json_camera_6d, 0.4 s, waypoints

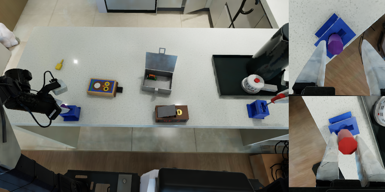R 492 7 592, -32 28 91, 42 -81 40, 19. L -314 41 624, 28 21 94, 71 61 -35, 41. Camera 691, 0 -43 -90
{"right": {"position": [0.492, 0.007, 0.592], "rotation": [-0.849, -0.510, -0.141, 0.423, -0.814, 0.398], "gripper": 0.019}, "left": {"position": [-0.314, 0.041, 0.624], "rotation": [0.644, -0.765, -0.026, 0.711, 0.610, -0.350], "gripper": 0.041}}

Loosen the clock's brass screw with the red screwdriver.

{"right": {"position": [0.498, 0.008, 0.597], "rotation": [-0.842, -0.522, -0.138, 0.439, -0.811, 0.388], "gripper": 0.000}, "left": {"position": [-0.320, 0.031, 0.615], "rotation": [0.649, -0.758, -0.055, 0.713, 0.633, -0.301], "gripper": 0.042}}
